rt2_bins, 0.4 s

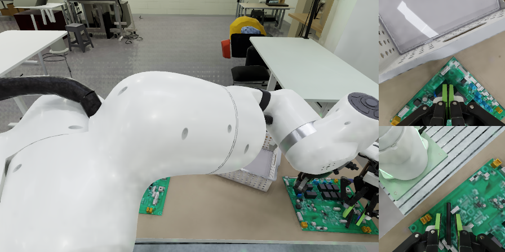R 222 -430 19, -34 32 -88, 68 73 0, 22. L 318 -318 38, 25 -9 -96, 72 -65 24, 0. Camera -66 23 559, 78 -2 -62, -1 -100 2

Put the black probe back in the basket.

0 128 128 128 128 128 128 186 128 128 128 128 128 128 254
